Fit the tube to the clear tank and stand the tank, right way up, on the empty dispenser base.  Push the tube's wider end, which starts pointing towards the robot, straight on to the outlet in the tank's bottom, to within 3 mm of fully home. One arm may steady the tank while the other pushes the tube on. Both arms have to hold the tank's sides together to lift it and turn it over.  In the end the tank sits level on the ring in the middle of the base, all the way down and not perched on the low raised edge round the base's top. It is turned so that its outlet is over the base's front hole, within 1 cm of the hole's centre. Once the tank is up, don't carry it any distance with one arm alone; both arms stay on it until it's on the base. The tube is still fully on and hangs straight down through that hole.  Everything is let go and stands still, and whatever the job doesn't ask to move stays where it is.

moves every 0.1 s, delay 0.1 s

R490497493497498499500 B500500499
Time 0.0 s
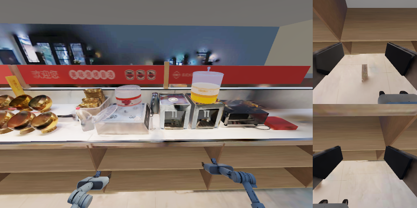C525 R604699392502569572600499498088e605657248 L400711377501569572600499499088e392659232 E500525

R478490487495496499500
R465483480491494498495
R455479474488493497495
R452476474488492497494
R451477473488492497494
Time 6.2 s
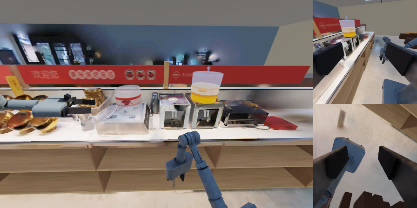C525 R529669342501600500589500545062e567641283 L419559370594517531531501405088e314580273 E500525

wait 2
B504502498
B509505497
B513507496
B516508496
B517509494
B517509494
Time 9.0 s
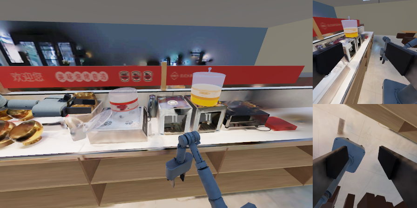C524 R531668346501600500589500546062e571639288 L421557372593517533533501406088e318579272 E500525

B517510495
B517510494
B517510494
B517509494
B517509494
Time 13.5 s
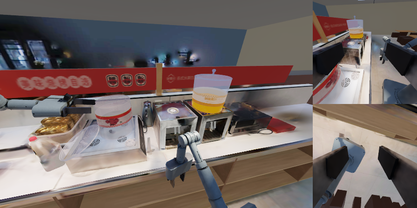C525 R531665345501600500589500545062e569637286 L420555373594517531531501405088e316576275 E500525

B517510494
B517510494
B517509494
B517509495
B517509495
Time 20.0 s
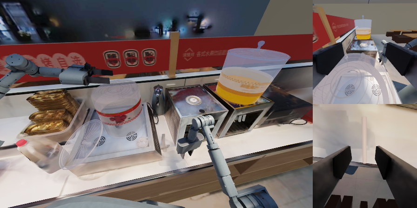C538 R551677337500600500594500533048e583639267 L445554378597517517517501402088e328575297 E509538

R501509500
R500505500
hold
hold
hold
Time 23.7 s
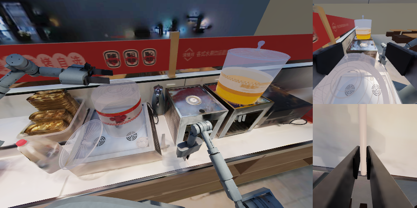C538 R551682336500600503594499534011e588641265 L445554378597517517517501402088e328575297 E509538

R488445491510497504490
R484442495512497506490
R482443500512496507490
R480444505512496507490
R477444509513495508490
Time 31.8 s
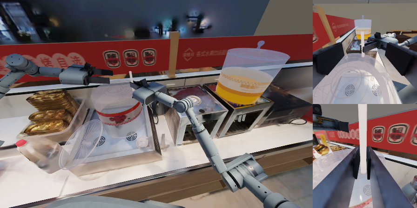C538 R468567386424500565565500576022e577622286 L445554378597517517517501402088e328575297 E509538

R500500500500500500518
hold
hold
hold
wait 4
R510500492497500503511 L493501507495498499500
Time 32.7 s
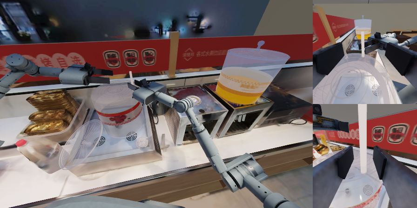C538 R468567386424500565565500576040e577623285 L445554378597517517517501402088e328575297 E509538

R521501483494500505511 L487501514490496498500
R526505474487500512519 L479502522485493497500
R529508469480501519517 L472503529481491496500
R516513475475501523510 L470503531480491495500
R504515483473501525506e484518468 L471503531480491495500
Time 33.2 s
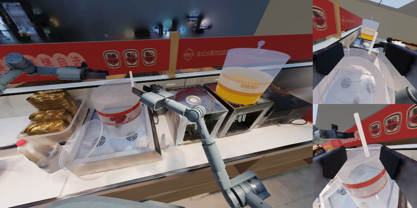C538 R479570375425499566562533571071e575633274 L435555389596517524528474407088e327572296 E509538

R497516485473501525506e485514471 L471503530480491496500
R495517487474501524500 L470502530481490496500
R492518489473501525500 L470503531480490496500
R491516489473501525500e475505468 L472505530479491496500
R492517490472501526506e481504471 L474510530479490495500
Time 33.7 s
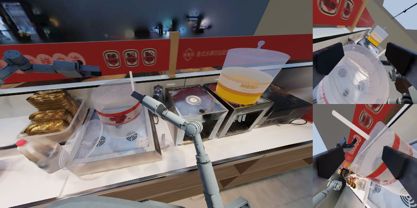C538 R477580367427499568528591531078e560639253 L417557407592521535539435435088e327566299 E509538

R493519491473501525506 L474515530479490495500
R492519492473501525500 L479523526479491496500
R492519494473501526500e491502480 L483527523479491496500
R493520495473501525500e502505487 L489535518481492497500e508510509
R493521496474500524500 L494538514483493497500e507514508
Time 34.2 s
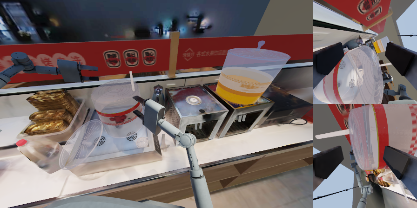C538 R473589363429499570479596480084e552640240 L406571420587529541542413473088e330565303 E509538

R493522499474500525500 L500542509485495498500
R494523501473500526500e502503492 L503543506488496499500
R494524503474500526500e505504495 L504543504489496498500
R494525504474500525500 L505543503488496498500
R494525505474500525500 L505544503488496499500
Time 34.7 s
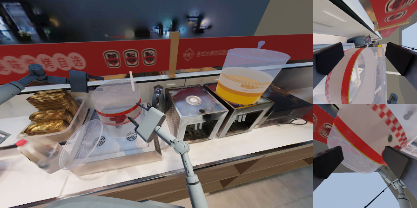C538 R470602364429500571441554440084e551641234 L407593424584535541539408499088e333570306 E509538

R495524505474500526500e503502497 L504543503489496499500
R496521504479500521500e505503500 L503536503491496499500
R496517503483500517500 L503528502493497499500
R497511502488500512500 L503519501495499499500e505510503
R498507501493500507500e510505505 L502513501496499500500e504508503
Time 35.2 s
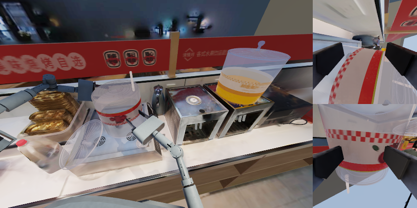C538 R467612366429501571429504429084e550641232 L409610425583540539537408515088e335574308 E509538

R499503501497500503500e512506507 L501506500
hold
hold
hold
hold
R499498500 L506506497500500500460
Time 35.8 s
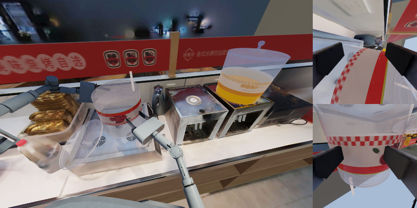C538 R467612366430500571429500430084e553642234 L409612425582541539537409517088e336576308 E509538

R499496500 L512511494500500500460
R498497501e515505512 L509507494500500500460
R497499503e521507517 L505502496500500500460
R496501502 L504501496500500500462
R497500503 L504501495500500500480
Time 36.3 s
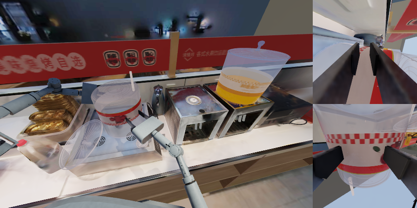C538 R466611367430500571429500430084e557644237 L413614423582541540537409517011e335577307 E509538

R498500503e514503513 L504501495
R498500502e519504516 L505501495
R497501502 L505501495
R498500503 L504501495
R498500502e510501511 L504501495
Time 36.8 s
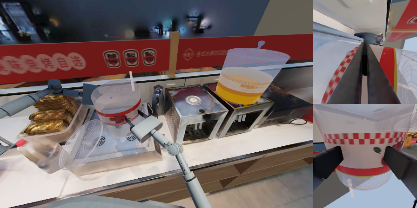C538 R465611368429500571429499429084e562645243 L415614422582541541537409517000e333577305 E509538

R498500502e514501513 L504500495
R499500502 L503500497
R499501501 L502501498
L502500498
L502500498
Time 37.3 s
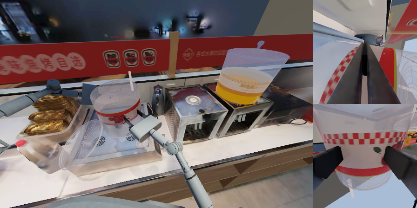C538 R464611368429500571429499429084e565645246 L414614422581541542537409518000e332576303 E509538

L503500498
L503500498
L502501497
L502501497
L502500498
L502500498
L503500498
L503500498
L502500498
R500495500 L502495498
R500490500 L502491498500501499500
R501487501501500499500e504498509 L502489497501501498500
R501487501e508499512 L503486498
R501484501502500499500 L502486498500501498500
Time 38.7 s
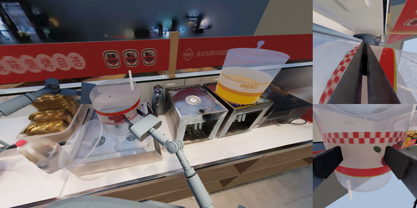C538 R464608368429502570430501429084e565644248 L414610421581540543535408517000e332575303 E509538

R500485501502500498500 L502486497
R500485500502500499500 L502486498501500498500
R500485500502500499500e504498509 L503486498
R502486500502500498500e505498511 L504487497
R503485500503500497500 L505486497501501499500
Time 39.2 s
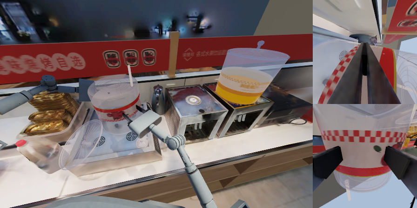C538 R464601368429502570430506429084e565643251 L414603421582537543533407517000e331573302 E509538

R504485500503500497500 L506486496501501498500
R504485499504500498500 L506487496
R503486499504500498500 L506487496501501498500
R504486499503500497500 L506486496
R504485499503501497500 L506487496501501499500
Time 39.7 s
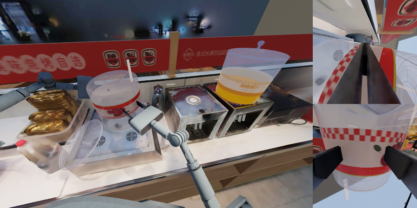C538 R466594368429502570431514429085e566642254 L416596421583534544530406515000e330572302 E509538

R502488500503501498500 L505490497
R501494500e506499507 L503495497
R501498500e507500506 L503499497
L503500498
L503500498
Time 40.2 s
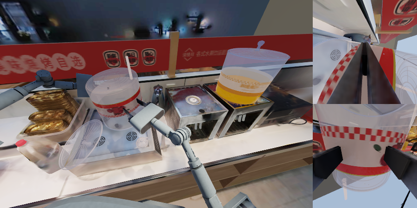C538 R466591367429502571431517430085e567641257 L416593420583533544529406514000e330571301 E509538

L503500497
L503500497
L502500498
L502500498
L503500497
L503500497
L502500498
L502500498
L503500498
L503500497
R503494500501500499500 L506494496500500499500
R507489499502500498500 L508490496
R508487498503500498500 L510489495500501498500
R507487498503500497500 L510488495
R506490498503500498500 L508491496501501499500
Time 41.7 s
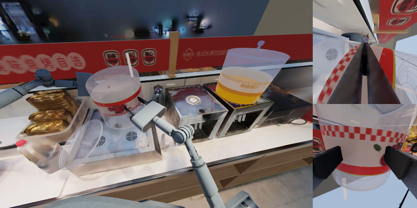C538 R469587367429502570431521430085e568641258 L419589420584531545527405514000e329570301 E509538

R506490498503500498500 L508491496
R507489498502500497500 L509490496501501499500
R508487498503501498500 L510488496
R507487498503501498500 L509488495500501498500
R505490499502500498500 L508490496
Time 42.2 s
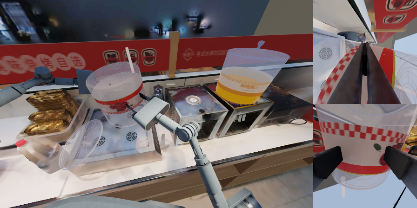C538 R473580365429501571432529432085e570640261 L423583418585528545525404513000e329569301 E509538

R505489499503500497500 L507490497
R505487499504500496500 L506488497
R505485499505500496500 L507486497501501499500
R505486499505500496500 L507486498
R505486499504501496500 L506487498
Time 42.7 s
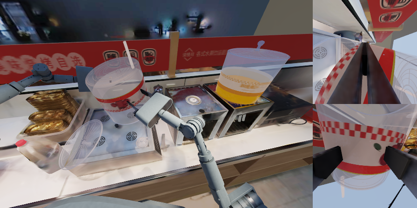C538 R475575364429501571435537434085e572638266 L426578418585527545525404512000e329567302 E509538

R505486500504501496500 L507486497
R503490499503500498500e511496512 L505491498
R504492499504500497500e515495513 L506492498501501499500e503506502
R507490500506500494500 L509490497e503507503
R508488499507500494500 L511489496500501499500
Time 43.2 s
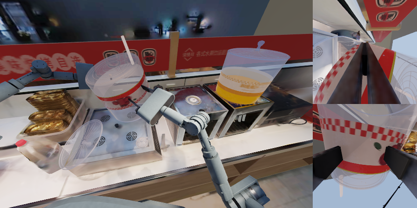C538 R478569364430502571438548438085e577635272 L429572417586526544524404511000e330567303 E509538

R508488499507501494500 L510489497500501498500
R508489499506501494500 L510488497
R509489499506500494500 L510489497501501499500
R509488499507500493500 L511489497
R508489499506501494500 L510491497
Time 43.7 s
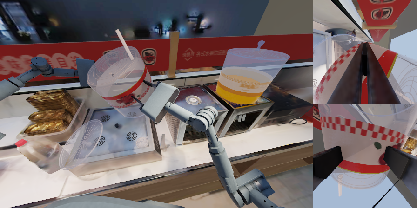C538 R482564363430501572444560444085e583632278 L433566417587524544522403510000e331567304 E509538

R508490499506501494500 L511490497501501499500e505507504
R509490499507500493500 L512489497e506510505
R510489500507500493500 L512489497500501498500
R509490500506501495500 L510491498
R508490499506501494500e502497503 L510492498501501499500
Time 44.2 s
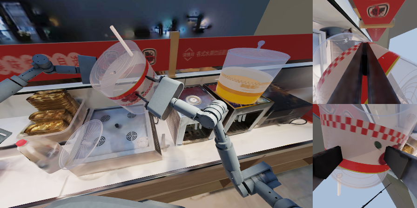C538 R487558362431501572452574453085e589627284 L438561416587522544519402509000e333569307 E509538

R509491499507500493500e501497503 L512491497
R510489499507500494500 L512490497500501499500
R509491500505501495500 L511492498e506508506
R509491500506500494500 L512492498501501499500e507511506
R510491500507500493500e499499500 L513492498
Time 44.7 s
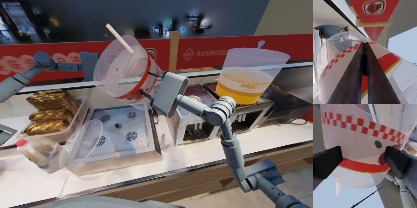C538 R491553361431501572462584462085e592625286 L443556416588520544518402508000e336569309 E509538

R512491500507501493500e494502498 L513491498501501498500
R508492499505500495500 L511492498
R504496500503500498500 L506497498
R501499500e496502497 L503499498e502505501
Re495502497 L502499498e502505501
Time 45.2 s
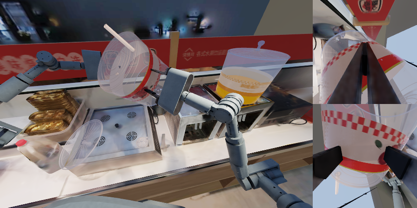C538 R495551362432501573468590469085e593624287 L447554416588518543516402508000e337570311 E509538

L502499498
L502500498
L502500498
L502500498
L502500498
L502499498
L502499498
L501500498
L501500498
L502500498
R505496500503500496500 L507496498
R510493500506501493500 L512492498
R512491501508501492500e500499501 L513491498500501499500
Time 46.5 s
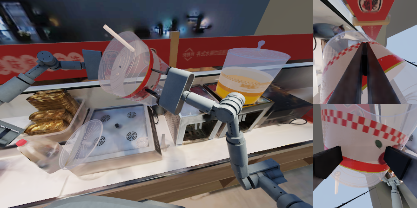C538 R497550361432502573473592473085e593624288 L449552416588518543516402507000e339571312 E509538

R509493500506500494500e492503496 L511493498e508508506
R508494500506500495500 L511493499501501499500e509510506
R510493500507500493500 L513492499
R512493501507501492500e499499501 L514492499501501498500
R510494501506501494500e490504496 L511494499
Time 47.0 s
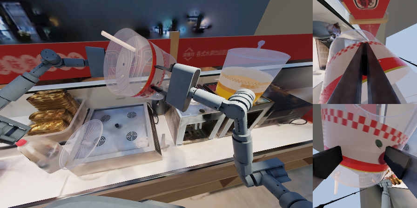C538 R503546362433501574487598486085e596622289 L455548416589515543514401506000e343573316 E509538

R509494500506500495500 L512495498
R511494500507500493500 L514494499e512509508
R513494501508501492500e501499500 L514494499501501499500e514512509
R510495501506500494500e490503497 L512495499
R509496501505500495500 L512496499
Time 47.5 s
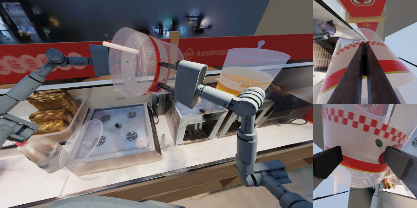C538 R508544362433501574499600497085e596622289 L460546417589513543512401505000e348576319 E509538

R511495501506501493500 L514495499500501499500
R513495501507500492500e501499501 L515495499e513510507
R511495501506500494500e493502497 L512497499500501499500e513512507
R510496501505500495500 L513497499501501498500
R511495501507500493500 L514496500
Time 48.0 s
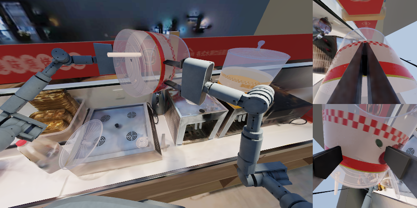C538 R514542362433502574512599508085e596622289 L466544418590511542510401504000e353578322 E509538

R512495502507501493500e501500500 L515496500
R511496501506501494500e494502498 L513497500500501499500e513508506
R509496500505500495500 L512497499e514511506
R509497501505500495500 L512498499500501498500
R509498502505500495500e496502498 L511498500
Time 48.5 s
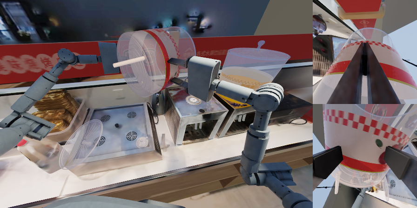C538 R520540363434501575522596518085e598621289 L472543418590510542509400504000e357580325 E509538

R508498502504500495500e491503498 L509498500
R507497501503500497500 L509498499
R506498500504500497500 L508498499e511509504
R504499500503500497500 L506498499501500499500e512511503
R504499501502501498500e488502498 L507498499
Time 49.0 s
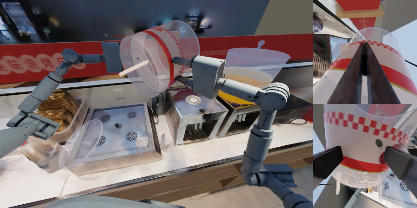C538 R524540364434501575529592525085e599622289 L476542419590509542508400503000e362582327 E509538

R504498501502501498500e484503497 L506500499
R503498500502500498500 L506499499
R503499500502500498500 L506499499e510506503
R504499500502500498500 L505499499e511508503
R503499501502500498500e490502498 L505499499
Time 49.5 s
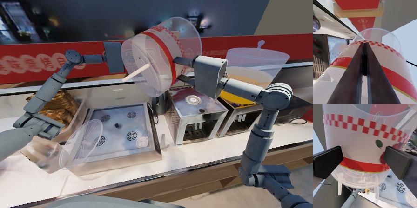C538 R526539364435501576534590528085e596622289 L478542419590508542508400503000e365584328 E509538

R503499501502500498500e486502497 L505499499
R502499500 L504499499
R502499500501500499500 L505499498
R502499500502500498500 L505499499500501499500e510508502
R503499500502500498500e493501499 L504499499e511509502
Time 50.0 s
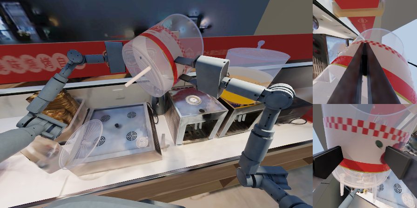C538 R528539364435501576537588530085e594623288 L480541420590508542507400503000e367585329 E509538

R503499500502500498500e490501498 L505499499
R501499500 L504499499
R502499500501500499500 L504499499
R503499500502500498500 L505499499
R502499501 L504499498e509506501
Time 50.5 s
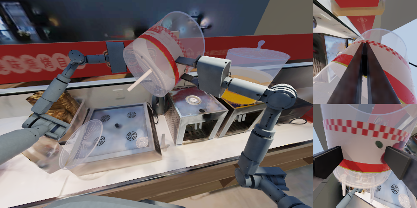C538 R529539365435501576539586533085e593623288 L482541420591507542507400503000e370587329 E509538

Re494500499 L502499498e508507501
Re493500499 L502499499
L502499499
L502500498
L501500498
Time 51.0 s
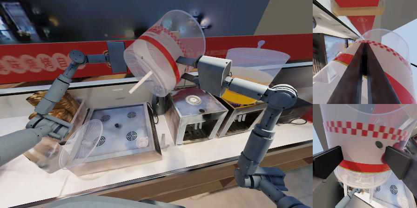C538 R530539365435501576540586533085e593623288 L482541420591507542507400503000e373589330 E509538

hold
L502499498
L502499498
L501499498
L501499498
L502500498
L502500498
L502499498
R505499501503500497500 L507497499501501499500
R511499502505500494500 L512496499
R514499502506500493500 L514495498
R514498503506500493500e506499501 L514494498501501499500
R510499502504500496500e498500500 L511496498e513505503
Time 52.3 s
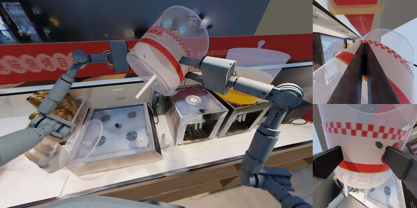C538 R534538365435501576547579539085e597622288 L486540420591506541506400502000e375589331 E509538

R509499501504500497500 L511499499e514506503
R512500502505501494500 L513498500500501499500
R514499503505501493500 L514498499
R513499503505500494500e506499501 L515498499500501498500
R511500503504500495500e500501499 L512498500
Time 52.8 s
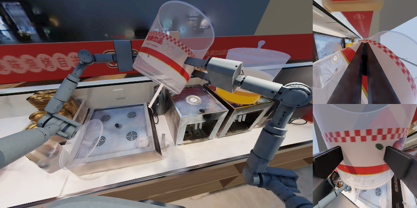C538 R541538367435501576556569546085e602622288 L493538421591504541503400501000e382590333 E509538

R510499502504500496500 L512500500
R511499502505500495500 L514500500501500499500e516506502
R511500503504500495500 L513499500e518507502
R511500502504500496500 L512499500
R510500502504501496500e501501499 L511500500
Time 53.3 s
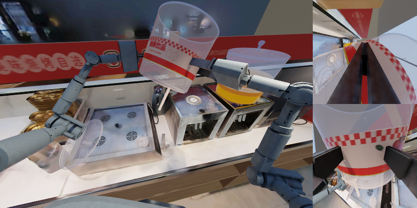C538 R547538368435501576561560551085e605622288 L498539422591502541502400501000e388592334 E509538

R509500502503501496500e499500500 L511500500
R504499501502500498500 L507499499
R504499501502500498500 L507499499500500499500e510506500
R506499501502500497500 L508500500e512508499
R506499501503500497500 L508500499501499499500
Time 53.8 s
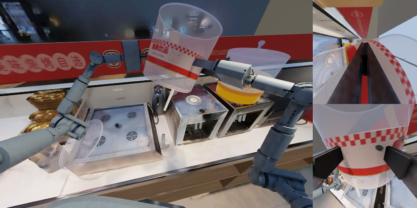C538 R550538369436501577565555553085e606622288 L502539423591502541502400501000e391592334 E509538

R505499501503500498500e497501499 L507500499
R505500501e495501500 L506501499
R504500501501500499500 L505499499
R504500501502500498500 L506499499500499500500
R503499500 L505500499e510506499
